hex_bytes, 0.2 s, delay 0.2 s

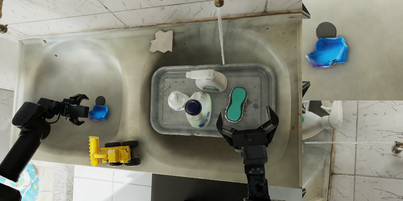R 26 703 53, -11 24 96, 99 0 11, 107. L -642 970 69, 11 99 -2, -18 0 -98, 96. Camera 1077, -32 94 10, 95 32 0

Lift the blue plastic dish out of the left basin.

8008008008008008000007F87FC8357FE7FF81B182
